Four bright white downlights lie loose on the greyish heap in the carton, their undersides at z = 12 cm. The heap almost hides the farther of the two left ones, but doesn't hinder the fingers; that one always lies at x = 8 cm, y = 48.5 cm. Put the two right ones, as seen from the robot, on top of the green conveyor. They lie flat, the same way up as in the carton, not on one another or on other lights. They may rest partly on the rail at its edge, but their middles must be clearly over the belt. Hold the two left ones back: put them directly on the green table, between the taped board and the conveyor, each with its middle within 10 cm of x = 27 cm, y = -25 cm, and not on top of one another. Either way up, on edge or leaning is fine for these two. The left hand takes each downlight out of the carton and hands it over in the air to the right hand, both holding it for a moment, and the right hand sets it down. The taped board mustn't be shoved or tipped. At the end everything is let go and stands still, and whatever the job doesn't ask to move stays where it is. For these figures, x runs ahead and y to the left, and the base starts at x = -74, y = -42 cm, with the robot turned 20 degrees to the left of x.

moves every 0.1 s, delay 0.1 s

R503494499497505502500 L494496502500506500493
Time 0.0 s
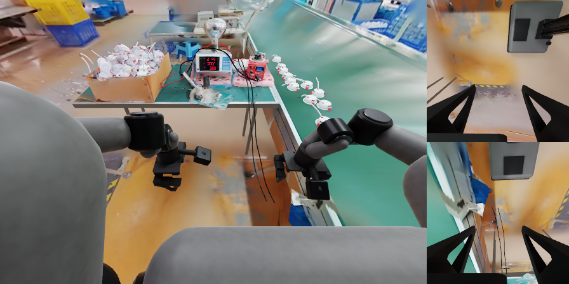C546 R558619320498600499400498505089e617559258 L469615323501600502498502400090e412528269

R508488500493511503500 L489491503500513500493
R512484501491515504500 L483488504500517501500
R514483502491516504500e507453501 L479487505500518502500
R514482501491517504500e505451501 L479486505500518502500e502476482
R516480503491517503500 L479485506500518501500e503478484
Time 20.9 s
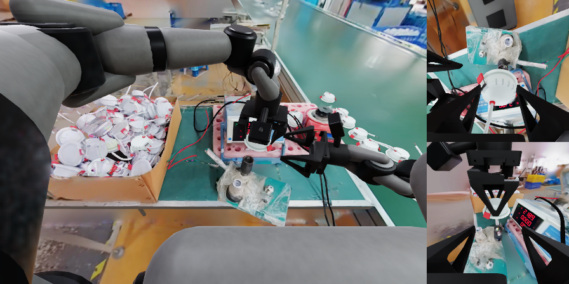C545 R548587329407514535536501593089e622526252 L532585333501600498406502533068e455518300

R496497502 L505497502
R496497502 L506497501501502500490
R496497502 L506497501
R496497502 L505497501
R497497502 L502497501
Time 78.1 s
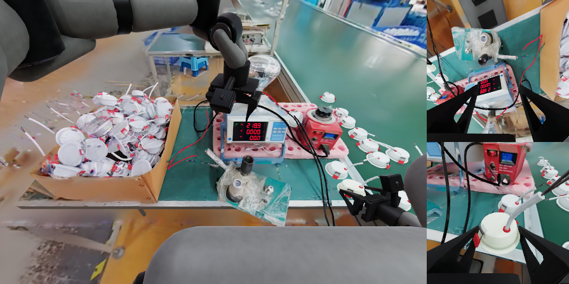C545 R613629320481543588598501520074e622532249 L513572342500600499407500536079e452506294

R503507502 L498502501
R503506501 L498501502
R503506502 L498501501
R504505503 L498501501
R504505502
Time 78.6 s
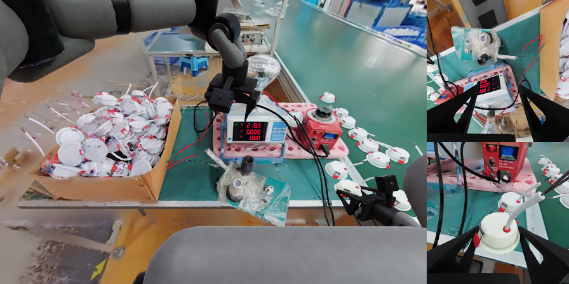C545 R613632321482543588598501520074e622536249 L512572343500600499407500536079e451506294

R503504501
R503503500
R503501500
R504500500
R504500500
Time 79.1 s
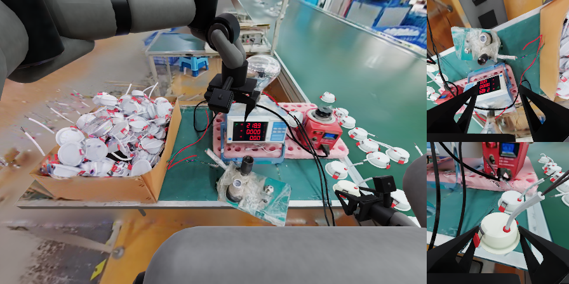C545 R613634321482543588598501520074e622537249 L512572343500600499407501536079e451507294

R504500501
R503500500
hold
hold
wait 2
R501500500500500500514
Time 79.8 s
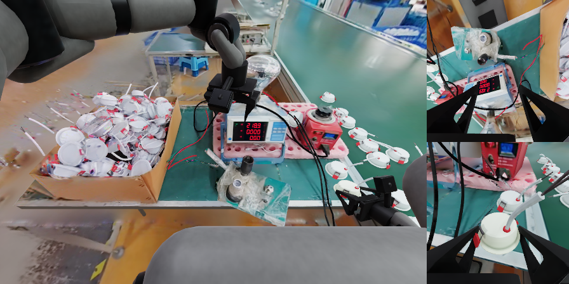C545 R613634321482543588598501519074e622537249 L512572343500600499407501536079e451507294

R501500500500500500513
R500500500500500500510
hold
hold
hold
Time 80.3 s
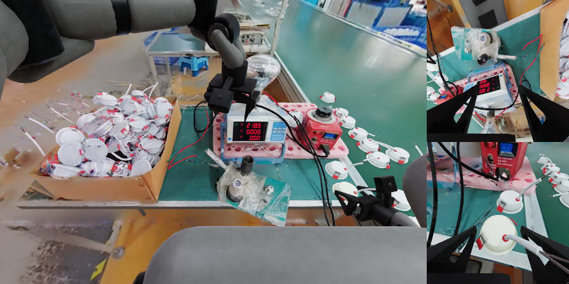C545 R613634321482543588598500519084e622535249 L512572343500600499407501536079e451507294

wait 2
R500491498
R501482495
R502475491
R503471491
R502470490
R502470490
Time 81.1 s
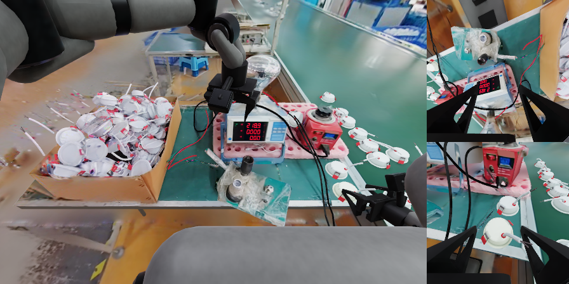C545 R614623317483544588598500519084e621526248 L512572343500600499407501536079e451507294

R502471489
R502471489
R501474490
R501477491
R500486495
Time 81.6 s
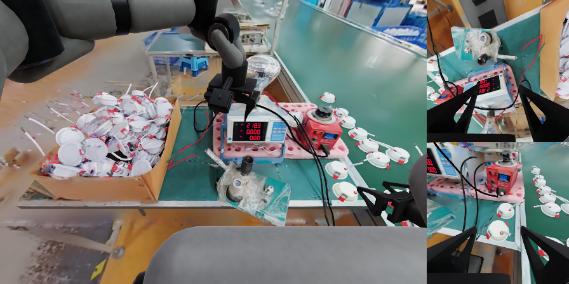C545 R616611312483544588598500519084e618514245 L512572343500600499407501536079e451507294

R499494499
R498498500
R497499500
R497499500
R497499500
R498499500
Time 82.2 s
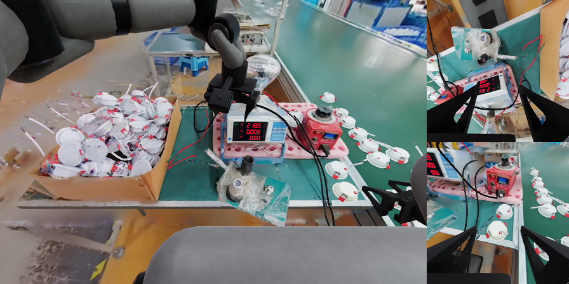C545 R616609312483544588598499520084e617511245 L512572343500600499407501536079e451507294

hold
hold
hold
hold
hold
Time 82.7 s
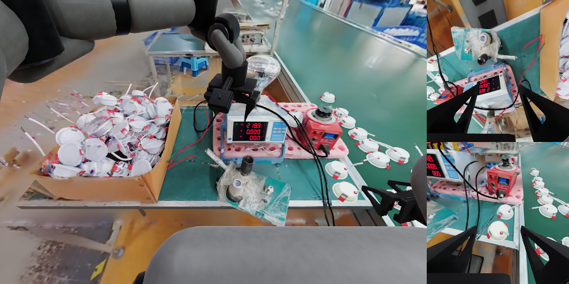C545 R616609312482544588598500520084e617511245 L512572343500600499407501536079e451507294

hold
hold
hold
hold
hold
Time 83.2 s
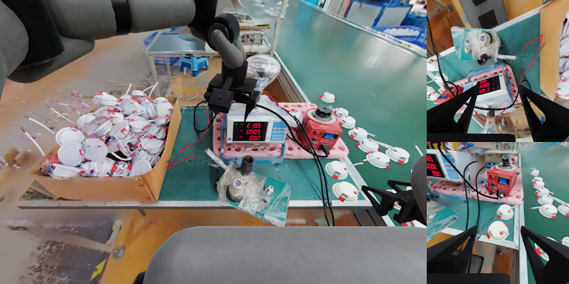C545 R616609312482544588598500520084e617511245 L512572343500600499407501536079e451507294

hold
hold
hold
hold
hold
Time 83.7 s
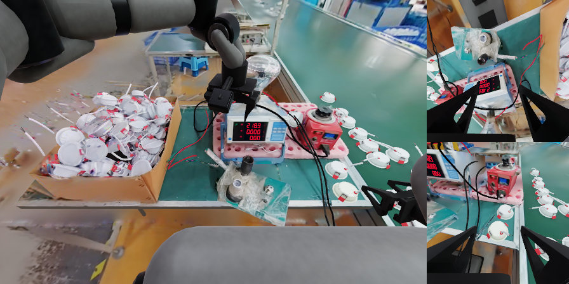C545 R616609312482544588598500520084e617511245 L512572343500600499407501536079e451507294

done
